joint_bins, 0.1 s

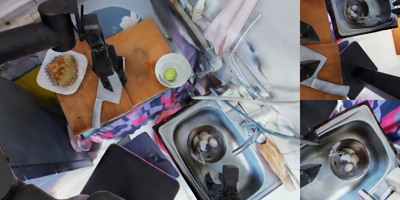R joints 27 -30 6 -133 -3 73 21, 257 -252 -50, 30 17 -94, 50 -87 1, 39. L joints -68 68 -85 -94 13 -21 -77, 347 249 123, -29 -39 -88, -76 65 -4, 37. Camera 215 28 966, 17 10 -98, 52 -86 0

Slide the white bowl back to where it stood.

128 128 128 128 128 128 128 99 128 126 128 128 127 130 129 85
